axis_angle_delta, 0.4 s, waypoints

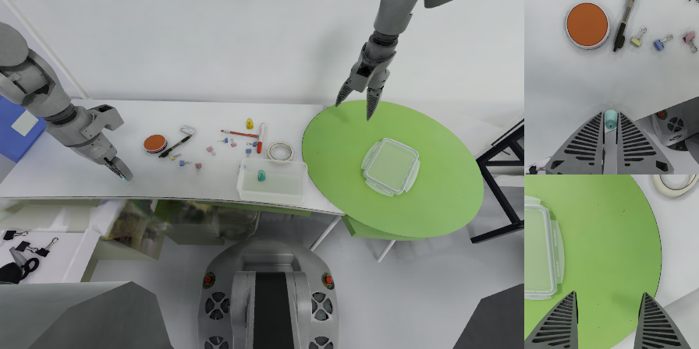R 635 -291 109, 8 -6 -99, 60 80 0, 106. L 396 450 57, 0 0 -100, -42 -91 0, 21. Base. Head 0 57. Camera 45 25 607, 54 0 -84, 0 -100 0

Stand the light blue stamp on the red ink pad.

right position: -0.1 0.1 -0.1; rotation: 0.94 0.02 -0.34 0.3; gripper: 10.8
left position: 0.0 0.1 0.3; rotation: 0.92 0.32 -0.21 0.3; gripper: 1.4
base: 0.0 0.0 0.0
